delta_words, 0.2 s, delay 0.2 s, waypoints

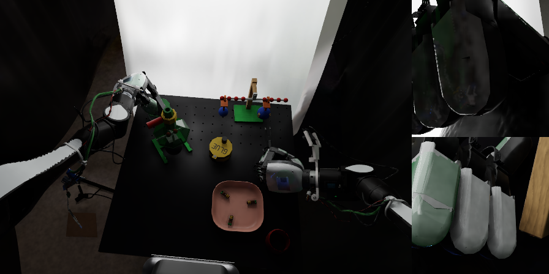R 199 726 357, -7 86 51, 99 -1 15, 30, tips 38 100 70, 40 45 75, 24 75 5, 40 72 -8, 55 71 -20. L -134 689 521, 74 64 22, -29 0 96, 15, tips 19 -92 79, 18 -50 80, 14 -73 18, 31 -74 7, 48 -74 -3. Camera 740, 1 86 51, 100 -1 0

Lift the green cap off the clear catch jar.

R up 30 near 10 tipright 1 open 6t500499500i500501500 L left 5 up 15 near 5 tipaway 0 close 15t500500500
